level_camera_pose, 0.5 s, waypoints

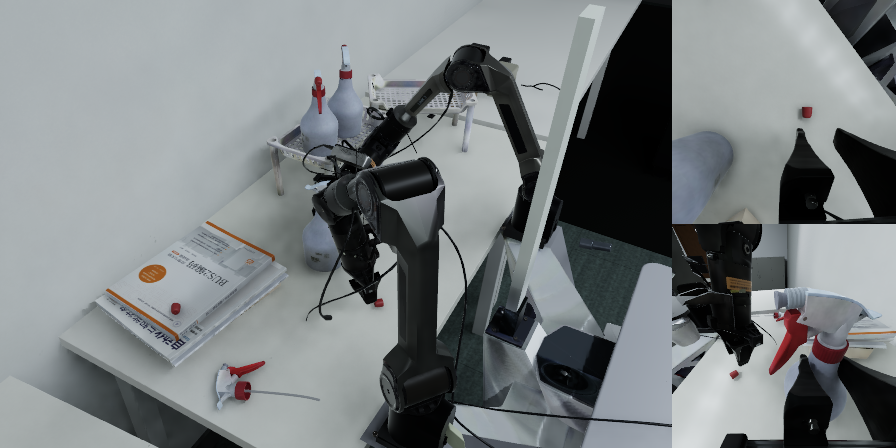R -22 713 946, -54 28 -79, -82 1 57, 35. L 58 779 793, 25 97 5, 24 -2 -97, 38. Camera 834, 0 62 79, 100 0 0
R494678487446528421418501557035 L515695448525597505524498403038

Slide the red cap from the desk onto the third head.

R494678487446528421418501557000 L518705450525597505523499403027
